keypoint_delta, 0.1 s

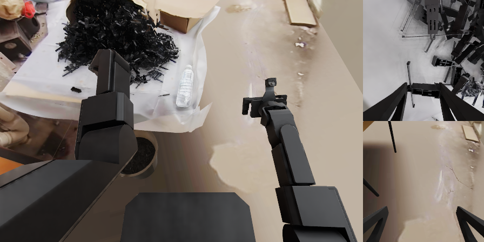R 300 512 383, 8 54 84, 99 -13 -1, 99. L -238 515 454, 4 96 28, 37 -27 89, 45. Base. Camera 1138, 0 87 49, 100 0 0

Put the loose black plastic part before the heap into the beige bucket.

L502494490493498503495498514 B500500500
